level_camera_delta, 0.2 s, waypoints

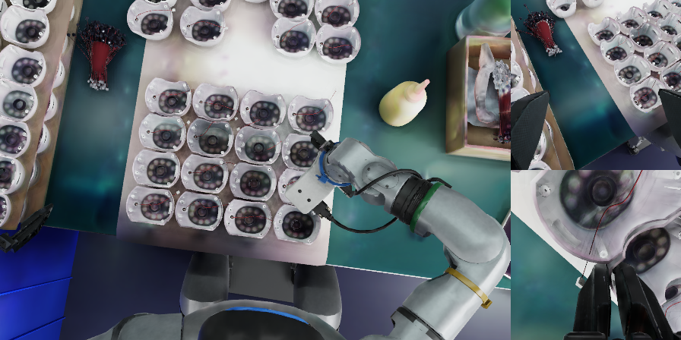R 115 816 120, -10 99 10, -72 -15 68, 6. L -313 628 57, 48 58 66, 82 -3 -57, 82. Camera 853, 0 99 14, 100 0 0

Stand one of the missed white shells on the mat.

R500493500500500500494
